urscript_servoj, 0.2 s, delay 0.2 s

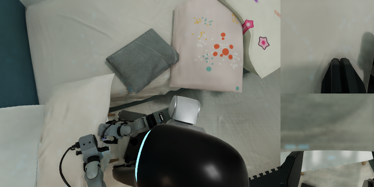R joints -11 -6 33 3 17 24 -20, 287 -1 527, 78 25 -57, 25 -96 -8, 78. L joints -42 50 -51 -8 -45 22 -8, 310 26 622, 48 -68 -55, -85 -51 -11, 0. Camera 105 -31 1261, 8 -29 -95, -96 -27 0
servoj([-0.1836, -0.1055, 0.5735, 0.0519, 0.2901, 0.4171, -0.3499]) # right
rq_move(0) # right
servoj([-0.7357, 0.8765, -0.8856, -0.1371, -0.7768, 0.3762, -0.1360]) # left
rq_move(255) # left

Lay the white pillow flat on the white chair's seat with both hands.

servoj([-0.2263, 0.0044, 0.6370, 0.2084, 0.2316, 0.3462, -0.3963]) # right
rq_move(1) # right
servoj([-0.6465, 0.9278, -0.8739, -0.0770, -0.7187, 0.2899, -0.2486]) # left
